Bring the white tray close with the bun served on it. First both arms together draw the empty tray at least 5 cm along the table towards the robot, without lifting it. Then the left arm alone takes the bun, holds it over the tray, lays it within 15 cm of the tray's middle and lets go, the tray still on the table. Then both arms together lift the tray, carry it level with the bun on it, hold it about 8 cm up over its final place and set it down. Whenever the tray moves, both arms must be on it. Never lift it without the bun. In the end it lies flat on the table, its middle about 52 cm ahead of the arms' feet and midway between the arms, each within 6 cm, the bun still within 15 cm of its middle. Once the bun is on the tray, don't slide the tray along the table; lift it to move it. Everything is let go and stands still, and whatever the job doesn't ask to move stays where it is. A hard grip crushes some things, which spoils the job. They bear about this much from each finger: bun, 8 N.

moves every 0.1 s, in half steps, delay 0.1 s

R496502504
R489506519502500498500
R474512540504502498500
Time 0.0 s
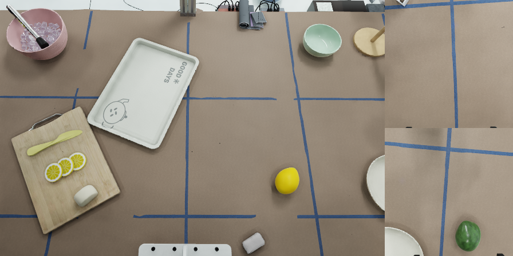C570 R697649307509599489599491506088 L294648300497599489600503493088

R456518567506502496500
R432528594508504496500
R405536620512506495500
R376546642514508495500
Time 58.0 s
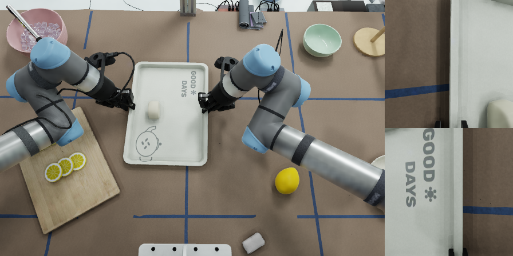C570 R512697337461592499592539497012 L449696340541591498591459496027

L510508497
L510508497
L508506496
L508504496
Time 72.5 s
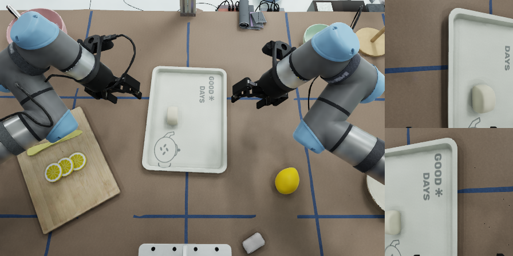C570 R539672331459591501591541496088 L455672335541591498591459495088

hold
hold
hold
hold
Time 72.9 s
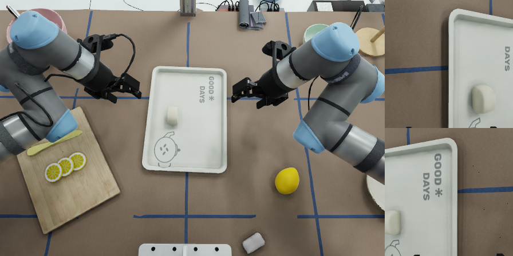C570 R539672331459591501591541496088 L455672335541591498591459495088

hold
hold
hold
hold
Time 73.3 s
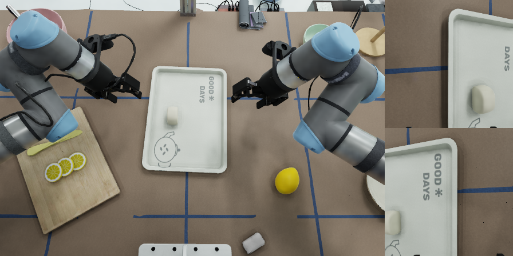C570 R539672331459591501591541496088 L455672335541591498591459495088

hold
hold
hold
hold
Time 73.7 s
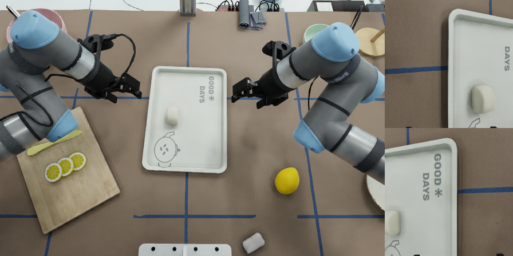C570 R539672331459591501591541496088 L455672335541591498591459495088

done
